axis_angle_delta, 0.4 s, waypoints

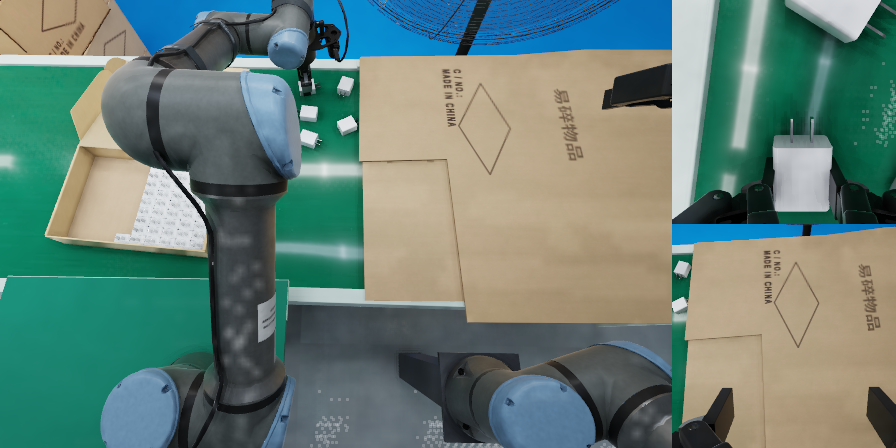R 370 -345 423, 48 -1 -88, -3 -100 -1, 87. L 781 106 -54, -1 0 -100, -98 -20 1, 34. Camera 109 4 760, 31 1 -95, 2 -100 -1

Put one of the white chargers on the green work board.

left position: 0.0 0.0 0.2; rotation: 0.02 0.02 -1.00 0.7; gripper: 0.0
